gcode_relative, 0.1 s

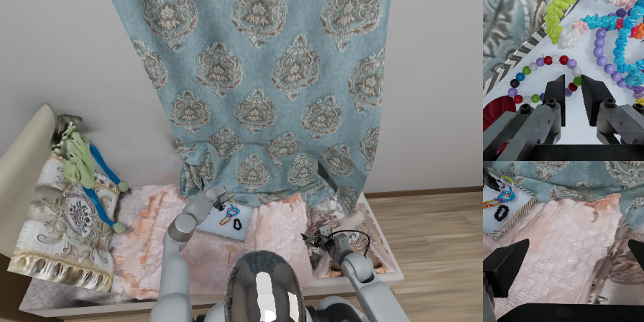R 413 -315 275, 77 25 -58, 30 -95 -2, 98. L 705 108 36, 28 -22 -94, -85 -50 -13, 18. Camera -69 42 1345, 66 -4 -75, -7 -100 0

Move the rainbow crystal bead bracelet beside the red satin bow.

T2 G91 G1 X0.3 Y0.2 Z0.0 A0.0 B0.0 C0.0 S24.2
